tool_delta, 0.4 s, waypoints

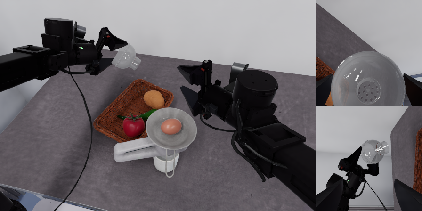R 60 325 370, -62 12 78, 17 99 -1, 64. L -126 362 541, 71 35 61, 54 -83 -15, 84. Camera 631, 0 75 66, 100 0 0

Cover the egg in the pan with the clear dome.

R505478543511503508501 L477543487481501478459
